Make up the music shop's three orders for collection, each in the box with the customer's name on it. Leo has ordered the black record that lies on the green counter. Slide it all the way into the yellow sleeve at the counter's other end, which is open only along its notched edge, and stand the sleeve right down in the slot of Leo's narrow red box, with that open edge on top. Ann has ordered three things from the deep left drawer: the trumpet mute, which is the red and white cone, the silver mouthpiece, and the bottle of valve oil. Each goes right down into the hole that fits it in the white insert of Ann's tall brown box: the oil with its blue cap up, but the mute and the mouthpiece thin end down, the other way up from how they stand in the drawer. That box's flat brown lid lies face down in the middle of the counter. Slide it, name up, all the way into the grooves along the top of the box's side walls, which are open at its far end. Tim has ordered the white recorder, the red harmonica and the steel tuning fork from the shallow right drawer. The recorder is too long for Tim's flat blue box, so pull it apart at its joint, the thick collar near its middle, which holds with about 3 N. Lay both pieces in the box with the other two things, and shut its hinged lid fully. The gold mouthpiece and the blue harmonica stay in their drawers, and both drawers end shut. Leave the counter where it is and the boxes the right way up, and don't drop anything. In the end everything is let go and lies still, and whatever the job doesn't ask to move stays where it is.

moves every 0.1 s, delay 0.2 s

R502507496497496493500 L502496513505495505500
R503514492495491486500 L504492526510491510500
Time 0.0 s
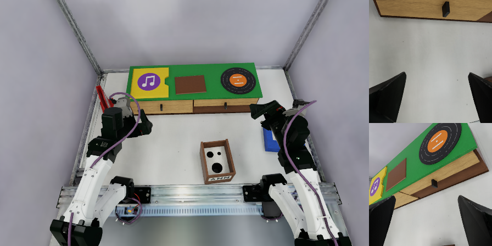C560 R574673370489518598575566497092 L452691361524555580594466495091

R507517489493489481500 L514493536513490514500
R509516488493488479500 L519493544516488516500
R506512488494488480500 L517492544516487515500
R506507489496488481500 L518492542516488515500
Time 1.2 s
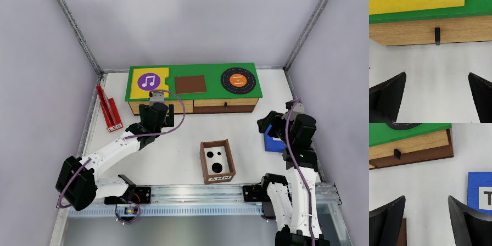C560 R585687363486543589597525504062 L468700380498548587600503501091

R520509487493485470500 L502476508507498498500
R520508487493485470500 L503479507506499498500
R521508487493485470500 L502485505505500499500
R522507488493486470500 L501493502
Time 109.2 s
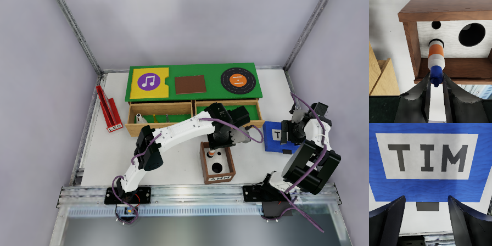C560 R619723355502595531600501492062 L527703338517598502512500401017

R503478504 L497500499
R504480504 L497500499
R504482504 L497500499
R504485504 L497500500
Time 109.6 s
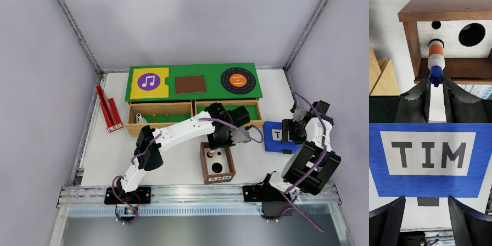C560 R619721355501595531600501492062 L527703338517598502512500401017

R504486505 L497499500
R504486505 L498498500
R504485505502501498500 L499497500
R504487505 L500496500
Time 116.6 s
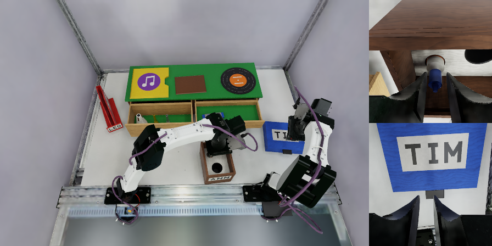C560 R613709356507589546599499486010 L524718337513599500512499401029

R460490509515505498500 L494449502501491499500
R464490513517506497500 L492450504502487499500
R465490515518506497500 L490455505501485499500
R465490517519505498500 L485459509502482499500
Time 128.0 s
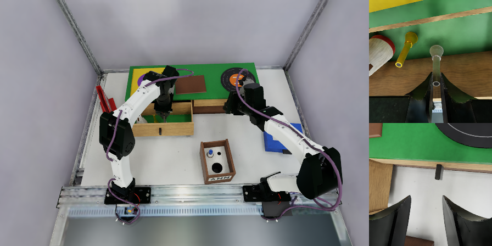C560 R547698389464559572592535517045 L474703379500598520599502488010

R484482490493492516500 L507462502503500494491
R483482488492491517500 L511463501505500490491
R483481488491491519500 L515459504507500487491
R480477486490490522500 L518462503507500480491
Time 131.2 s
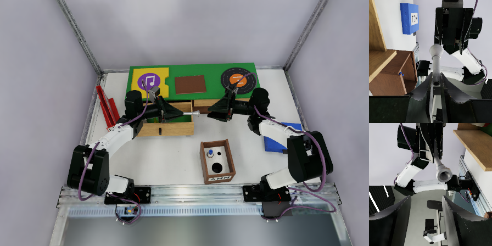C560 R520676368401501515501600499045 L497679368594510533509401504010

L505483495505503492491
L504483496505503495491
L503484496505503496491
L503487496504503497491
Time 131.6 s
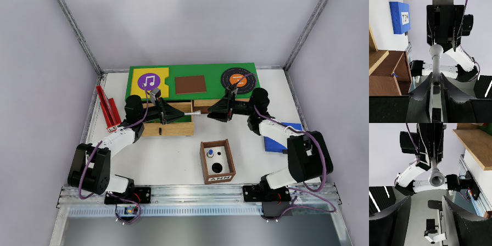C560 R520677368401501515501600498045 L497678367594504533503400503010

L503487496504502497491
L503488497504502497491
L502491498503501498491
L501493499
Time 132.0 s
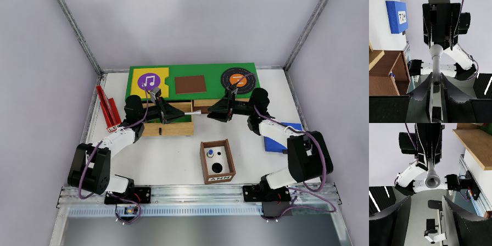C560 R520677368401501515501600498045 L498676366595502531501400502010

L500496500
L500497501
L500497501
L500497501
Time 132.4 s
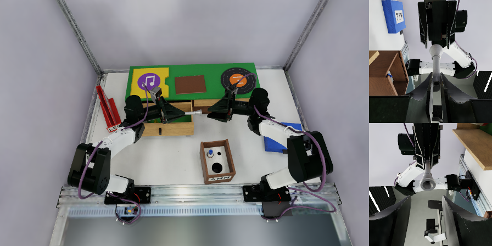C560 R520676368401501515501600498045 L498675366595500531500400500010

L500497501
L500498501
L500497501
L500498501
L500497501
L500498501
L500498501
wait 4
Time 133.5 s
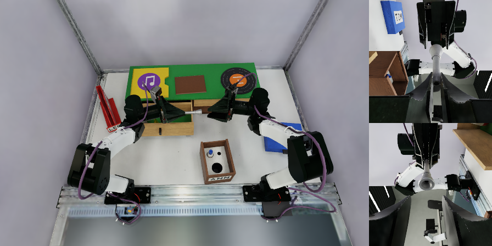C560 R520676367401501515501600498045 L498674366595500531500400500010

R494499501501498501500
R488499502501497501500
R484499502501497501500
R484499505
R486497508
R491495510
R491493510
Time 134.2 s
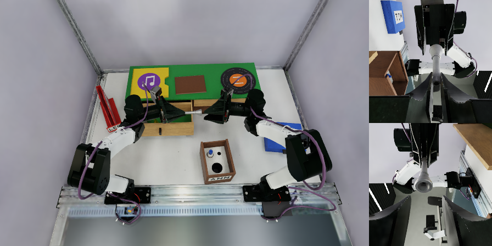C560 R515678365401501511501600498045 L498674366595500531500400500010

R491493510
R489493509
R488493509
R491494510
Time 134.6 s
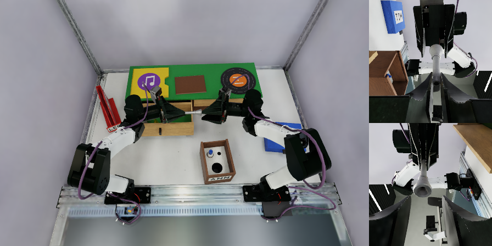C560 R513678365401501511501600498045 L498674366595500531500400500010

R494494510
R497494510
R497493509
R498493509
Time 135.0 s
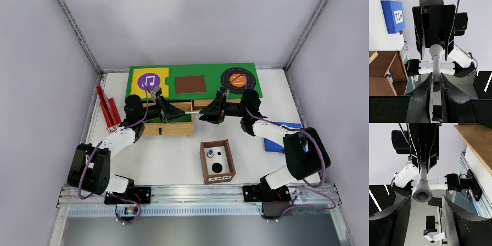C560 R512678365401501512501600498045 L498674366595500531500400500010

R498493509
R498494507
R499496504
R500499502
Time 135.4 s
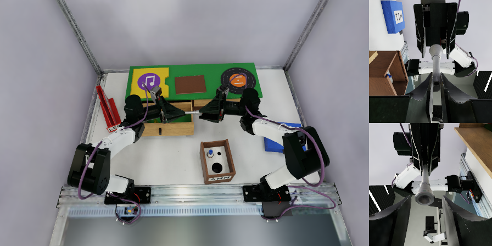C560 R511677367401500512500600500045 L498674366595500531500400500010

hold
hold
hold
hold
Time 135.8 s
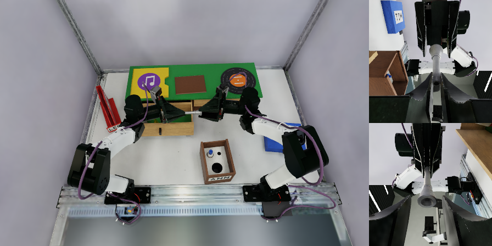C560 R511676368401500512500600500045 L498674366595500531500400500010

hold
R500500500500500500460
R500500500500500500460
R500500500500500500467
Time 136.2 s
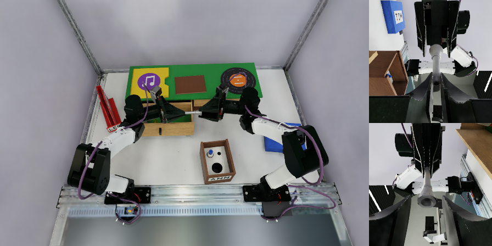C560 R511676368401500512500600499034 L498674366595500531500400500010

R500500500500500500475
R500500500500500500475
R500500500500500500475
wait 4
L500501500500500500523
L500501500500500500523
L500501500500500500521
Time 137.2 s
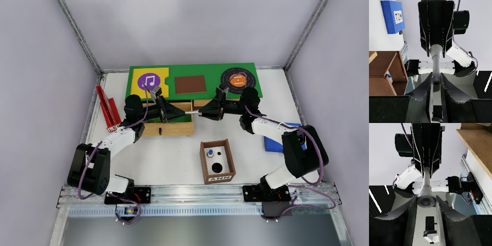C560 R511676368401500512500600499027 L498674366595500531500400500011

hold
hold
hold
hold
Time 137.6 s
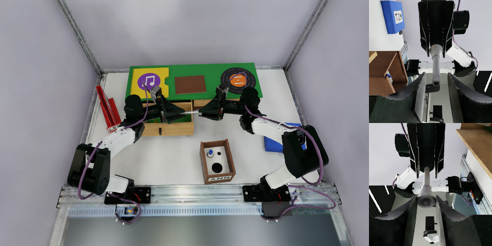C560 R511676368401500512500600499027 L498674366595500531500400500032

R500499498500499500490 L500507493498505502500
R501499497500498500490 L500514486496509504500
R506505493500497499490 L487510491498506504500
R511510488499496497490 L472504498499502504500
R515515485499496496490 L460496506502497503500
R514516485499496496490 L465493506503496502500
R518508476503496496490 L473497503503500509500
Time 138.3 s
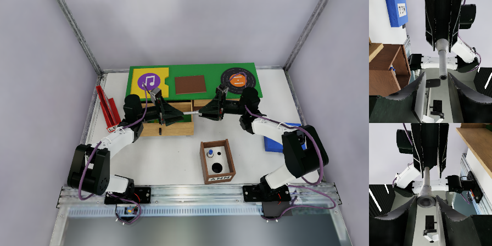C560 R511677367401501510501600499027 L493676366595504530503400502032

R519500468508494496490 L478505502501504517500
R519499467512490492490 L476517498498506524514
R516502471515486488490 L472529491494505528514
R513511477515483484490 L470541487490505530511
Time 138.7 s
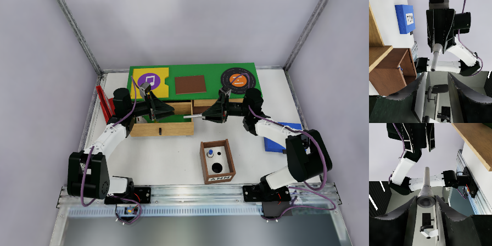C560 R516676362400503508503600506027 L485671370594511533514401493035

R511513480514481483490 L468544488488505533500
R515522473512480481490 L464538494490504534500
R519532466509479479490 L462531495492504534500
R521532464509478479490 L462529494493504533500
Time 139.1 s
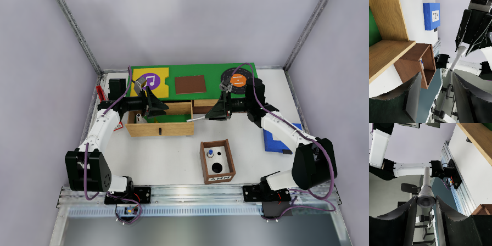C560 R517674361401516498515595528027 L478677372588537530541409494045

R521526463511477479490 L461526495494503533500
R520518467514477479490 L461524498494502532500
R520514469514477480490 L460522500495502532500
R518512468513477481490 L460522502495501532500
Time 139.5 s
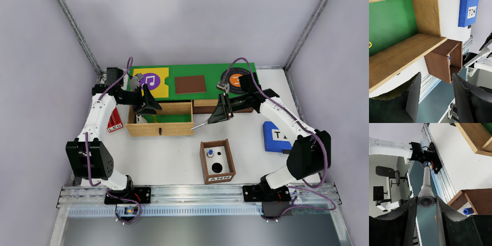C560 R521680358408536487527585545027 L468682374573562528566426493045

R517511470512478481490 L459522503496501532500
R517510472512478481490 L460522503496500532500
R517508475512479482490 L460521504497500532500
R517508477512479482490 L463520505497500531500
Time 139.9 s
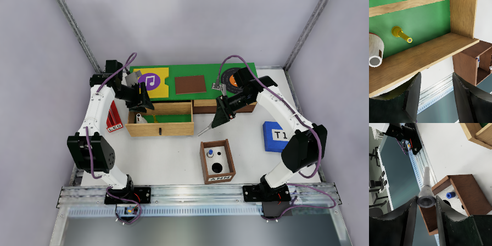C560 R525682355419555479531570565027 L458686377552580529585448492045

R517508478512480481490 L466520506497500531500
R517507479512480481490 L470522504497501529500
R518507480512481481490 L473523503497501528500
R519506481513481481490 L477524500496501526500
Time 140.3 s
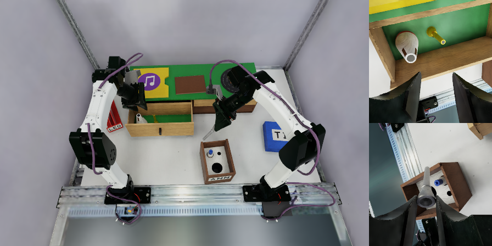C560 R527683352433571478528551581027 L449691380528591530596474491045

R519507482513481480490 L479525500496501525500
R519505482513481480490 L483522499496500518500
R519503482514481481490 L487519498495500512500
R520502483514482481490 L489516497495499507500
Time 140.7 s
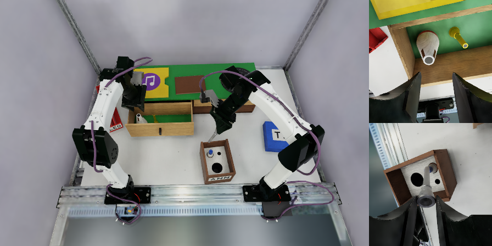C560 R530684350450584481520532593027 L445694381509595530599495488045

R521501483515482481490 L492515496495499505500
R517498486517482483490 L494514496495499503500
R514495488519482485490 L495513496495499503500
R508502489519484489490 L496512496495500502500
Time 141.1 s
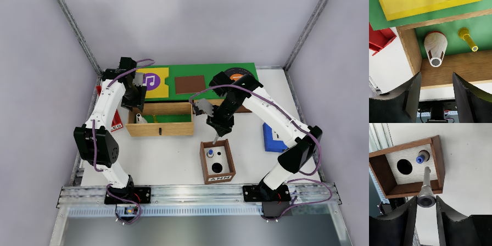C560 R531686348467594489507514599027 L443695382504595529599499488045

R503511489518485494490 L497509496497500501500
R509523488511490495490 L498504497
R514528489506494496490 L499500498
R516527491502497496490 L500497500
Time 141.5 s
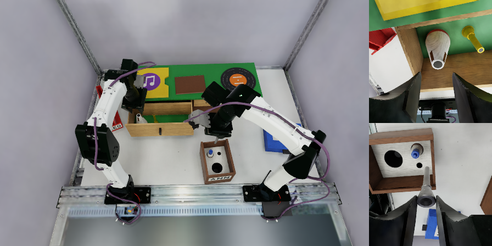C560 R531688345474597502492496600027 L443699380503597525599500488045

R514524491500497497490 L500497501
R512519490499497498490 L500497501
R509516491498497497490 L500496500
R508514492497498496490 L501497500
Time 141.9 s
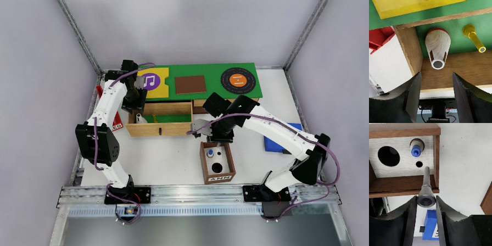C560 R533695344477597503492495599027 L443699380503597525599500488045

R507513493496498496490 L501497500
R508515492495498494490 L501497500
R508518491494498493490 L500497500
R508520491493498492490 L500497500
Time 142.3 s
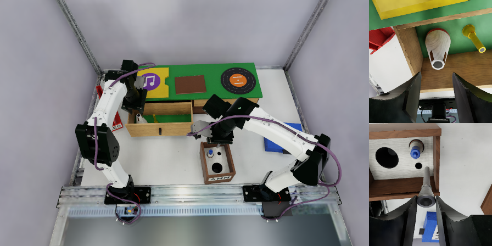C560 R533696344476597504492494599027 L443699380503597525599500488045

R509519491493498493490 L500497500
R509515491494498494490 L501497500
R510512490495498495490
R510510490495498495490
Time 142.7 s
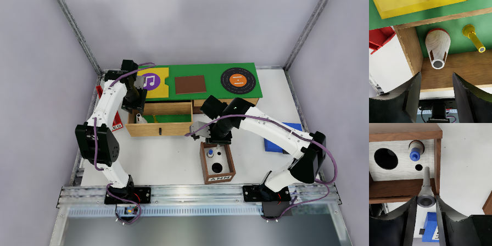C560 R533699344479598502491496600027 L443698380503597526599500488045

R510510490495498495490
R510509490495498495490
R510509490495498495490
R509508491496498496490
R508506492496498497490
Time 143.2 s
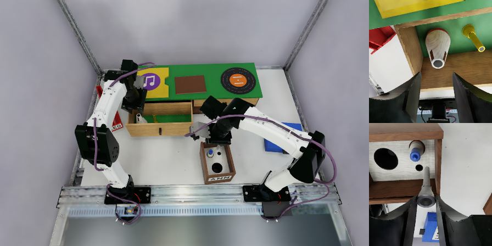C560 R533700344480598501491497600027 L443698380503597526599500488045

R506503493497499498490
R503500495
R501499497
R500499498
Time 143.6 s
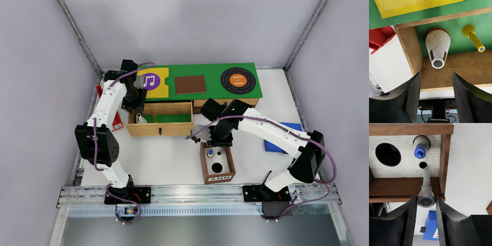C560 R535702343484599498489500599027 L443698380503597526599500488045

hold
hold
hold
hold
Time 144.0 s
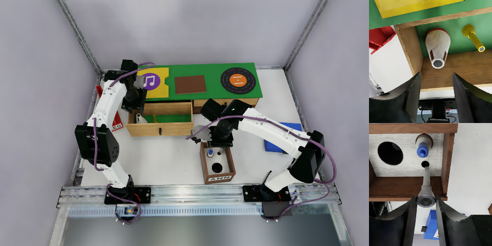C560 R535702342484599497489501599027 L443698380503597526599500488045

hold
R498499500 L500507500
R497499499 L501515500
R497499499 L501521500
R497499499 L501525499
R497499499 L500523498
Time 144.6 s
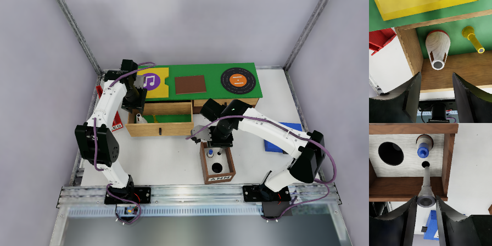C560 R535702342484599497489501599027 L443700381503596527599500488045

R497499499 L500516499
R497499500 L500515499
R498499501 L500514498
R498499501 L500516497
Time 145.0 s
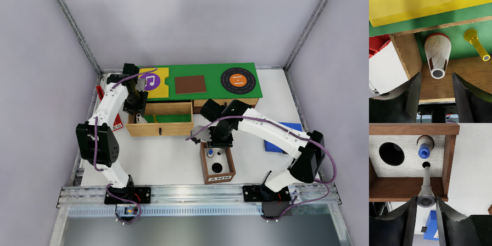C560 R535702341484599497488501599027 L443704381503596526599500488045

R498499501 L500517496
R498499501 L500517497
R499499502 L500514497
R499499502 L500510496
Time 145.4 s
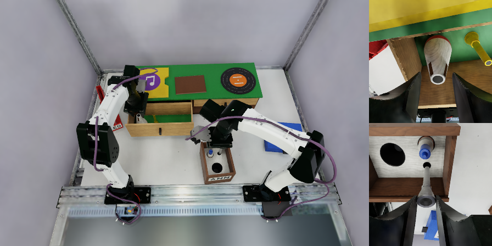C560 R535702341484599497489501599027 L443707381503596526599500488045

R499499502 L500508496
R499499502 L499508495
R499499502 L499508494
R499499502 L499508494
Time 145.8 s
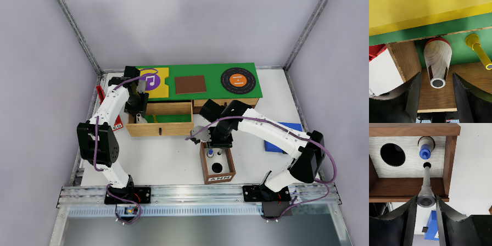C560 R535702341484599497489501599027 L443707382503596527599500488045

R499499502 L500507495
R499499502 L500504498
R499499502
R499499502
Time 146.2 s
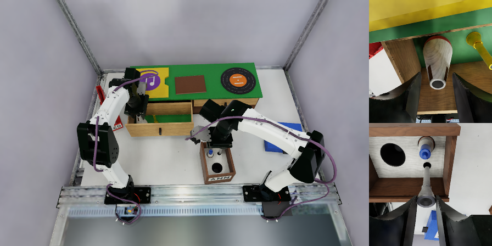C560 R535702341484599497489501599027 L443709380503597526599500488045

hold
hold
hold
hold
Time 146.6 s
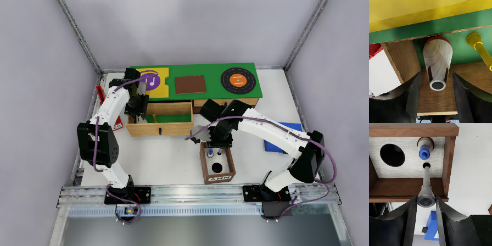C560 R534701341483599497489501599027 L443709381503597526599500488045

R500503501500500499490
R499505501499499498490
R498508501498499497490
R499509501498499496490
R499507501498500497490
R500506500498500497490
R500507500498499497490
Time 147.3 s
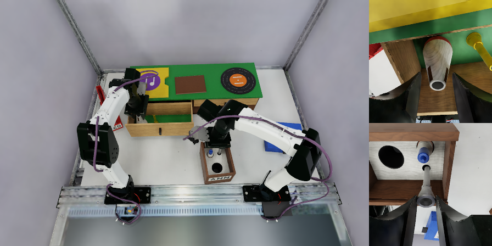C560 R534704342486599495489504599027 L443709381503597526599500488045

R500506500
R500507500498499497490
R500507500498500497490
R501506500498500497490
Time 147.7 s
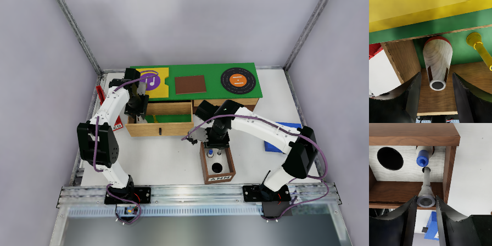C560 R534706342489599493489506599027 L443709381503597526599500488045

R502507499500500499490
R502507498
R503507498502500501490
R503510497502500502490
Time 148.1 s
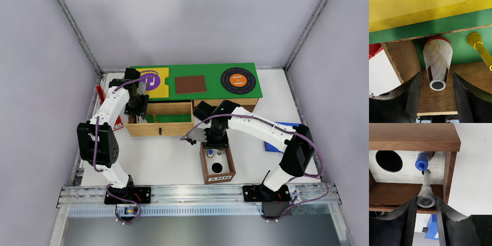C560 R533708342490599492489507599027 L443709381503597526599500488045

R504511497503500503490
R504508497503500503490
R504507497504500504490
R504507497504500504490
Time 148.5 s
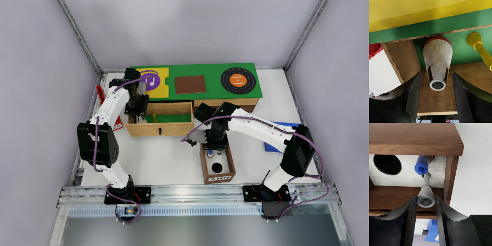C560 R534711342489599492490506599027 L443709381503597526599500488045

R504508497504500503490
R504508497503499503490
R504509497503500503490
R504509497503499503490
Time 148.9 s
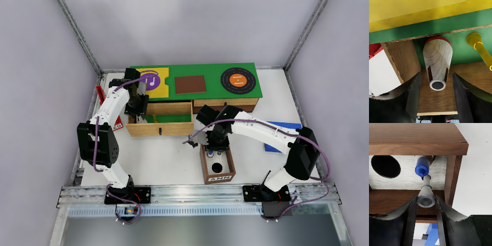C560 R534712341486599495490504599027 L443709381503597526599500488045

R503506498503500503490
R503505498
R502505498
R503505498
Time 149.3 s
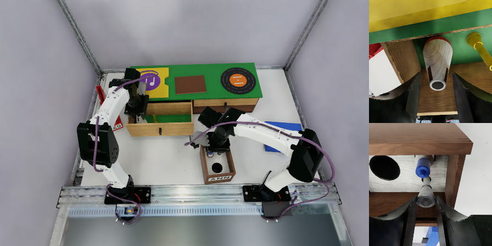C560 R534713341484599497490502599027 L443709381503597526599500488045

R503505498
R500500500
R500500500
hold
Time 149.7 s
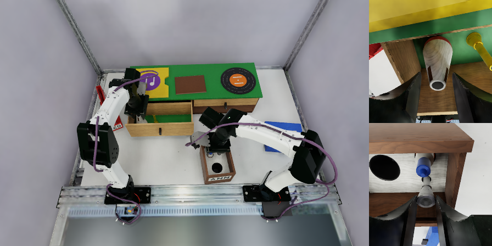C560 R535713341482598498490500599027 L443709381503597526599500488045

hold
R500500500499500500514 L500500500500499500460
R500500500499500500510 L500500500500499500460
R500500500500500499509 L500500500500499500467
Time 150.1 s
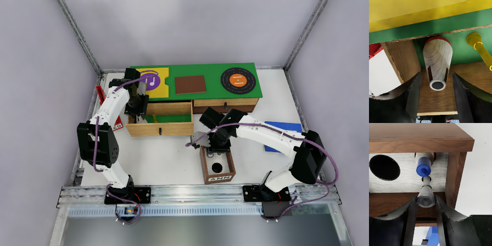C560 R535713341482598498490500599027 L443709381503597526599500488035

L500500500500500500472
R502500499 L499500500500500500471
R501500498 L500500500500500500471
R508500492496500496500 L499501492496500501490
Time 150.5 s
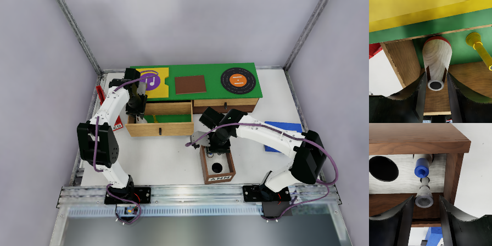C560 R534713342482598499490499599036 L443709380503597526599500488030

R515499487494500493500 L498502484493500501490
R507479488494500498500 L497485480491500501490
R496459491494500503500 L497469478490500502490
R489455497493503508500 L498454482492500501490
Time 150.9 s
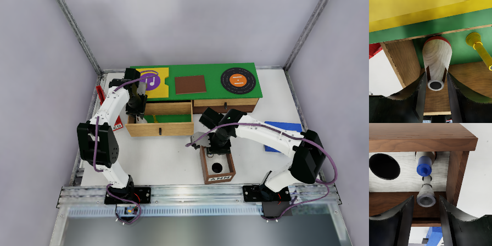C560 R537713340486599496490503599036 L443709380503597525599500488030

R488463499491506511500 L501445495498500499490
R495479497487509509500 L503448497
R500490496487508506500 L503466496496501499490
R498490498487509507500 L507470500498501496490
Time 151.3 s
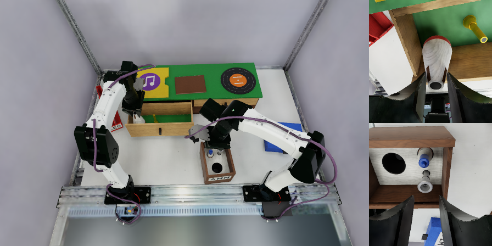C560 R532701341476597494492504600036 L442694377503597523599500489030

R496489499487509509500 L511470504501502492490
R494487501486511511500 L515461510505502489490
R495489500489509509500 L514467511506502490490
R493487501487511511500 L517472505504501485490
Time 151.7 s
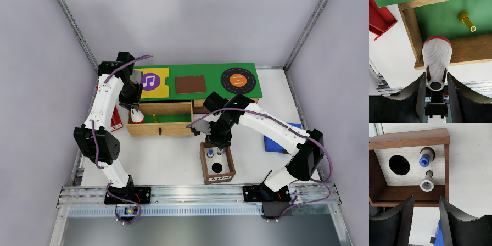C560 R532700343470595487500514599036 L444684378506597525599497488030

R491485502484513514500 L519478498502500479490
R490483507481516516540 L524478497501500473490
R489482508480517518540 L528474498502500470490
R488481506480517519532 L534471497502500469490
